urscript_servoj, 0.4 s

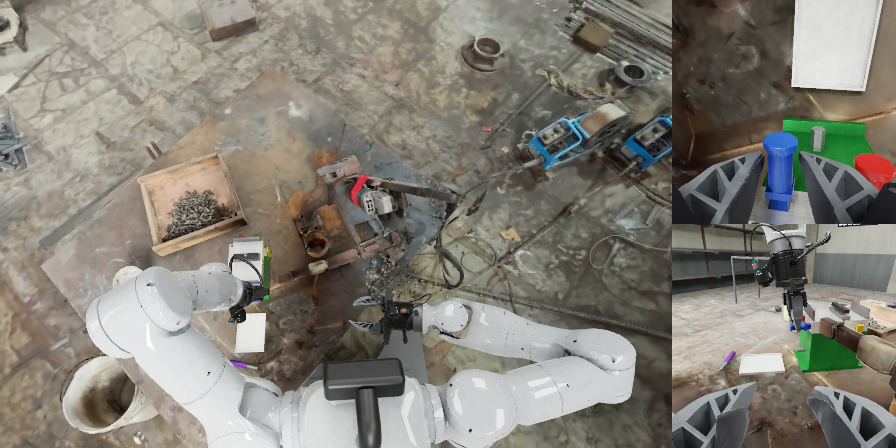R joints -17 -11 -31 -130 48 -20 15, 232 -20 200, 16 96 -25, 99 -16 0, 42. L joints 125 67 -75 -123 26 -11 7, 311 274 132, 13 -16 -98, 0 99 -17, 24. Camera 51 39 1213, 41 -2 -91, -5 -100 -1
servoj([-0.2930, -0.1851, -0.5458, -2.2762, 0.8299, -0.3546, 0.2612]) # right
rq_move(118) # right
servoj([2.1773, 1.1653, -1.3136, -2.1525, 0.4604, -0.1854, 0.1271]) # left
rq_move(176) # left

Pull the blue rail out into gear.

rq_move(120) # right
servoj([2.1821, 1.1617, -1.3196, -2.1394, 0.4591, -0.2035, 0.1331]) # left
rq_move(204) # left
